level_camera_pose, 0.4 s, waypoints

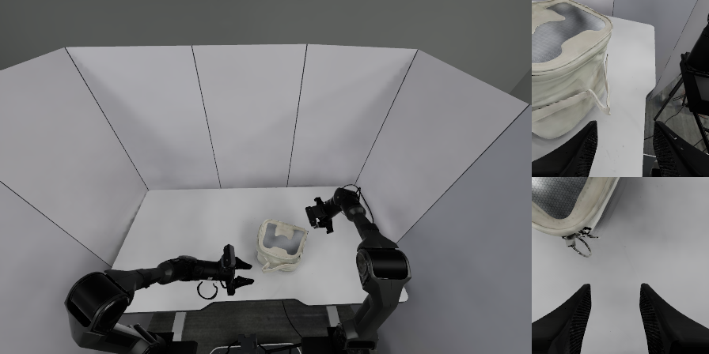R 213 751 481, -27 95 18, -23 -25 94, 41. L -49 768 275, 87 48 9, 19 -16 -97, 48. Camera 904, 1 71 70, 100 -1 0
R553688370473595518477475594041 L488692319587548509519484403048

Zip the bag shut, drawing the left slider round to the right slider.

R557685370469592524490472596047 L479690322583550526539481410048
